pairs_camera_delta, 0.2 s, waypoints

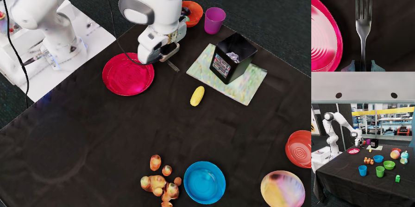R 23 -177 910, -4 45 89, 72 -60 34, 11. Camera 775, 0 -46 -89

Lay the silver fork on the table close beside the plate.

position x=-11 y=-19 z=+17 rotation rx=-0.5 ry=+0.4 rz=-3.4 grip=-5
